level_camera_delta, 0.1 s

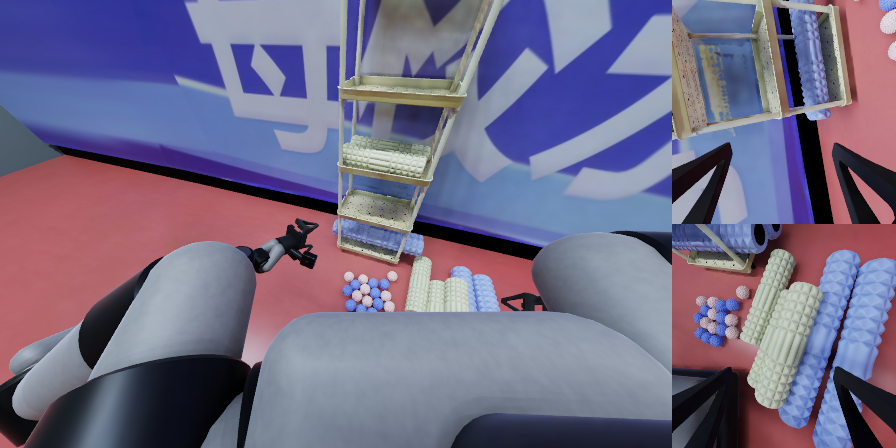R 551 581 225, -31 78 54, 93 37 -1, 89. L -82 501 427, 66 39 65, -27 92 -27, 90. Base. Camera 879, 0 72 70, 100 0 0

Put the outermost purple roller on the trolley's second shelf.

R530505454499513500501 L500500500500500500501 B500500500
